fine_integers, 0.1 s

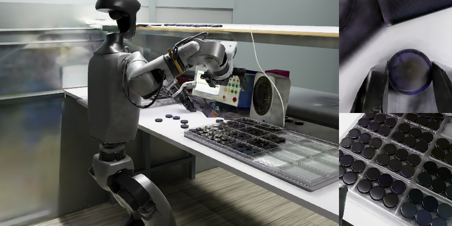R 162 -352 208, 70 37 -61, 46 -89 -2, 82. L 414 113 13, 45 -48 -75, -72 -69 2, 29. Camera -549 -1061 390, 56 79 -25, 81 -58 0
16237,-35177,20841,-25618,-6075,-12564,8180,41376,11252,1296,24831,-10481,9268,2862

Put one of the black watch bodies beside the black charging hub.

16239,-35172,20847,-25617,-6079,-12565,8180,41377,11251,1299,24831,-10481,9268,2008
